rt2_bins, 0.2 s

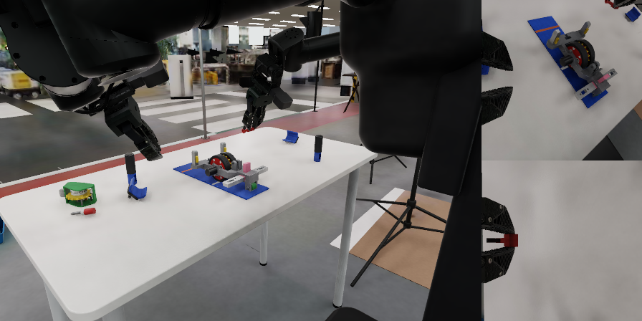R 553 -221 116, 43 -15 -89, 17 98 -8, 17. L 425 255 158, 13 -60 -79, -82 39 -43, 23. Camera -232 644 403, 65 -68 -34, -72 -70 0

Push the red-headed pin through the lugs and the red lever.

0 113 147 134 130 142 131 255 136 139 123 147 126 125 188
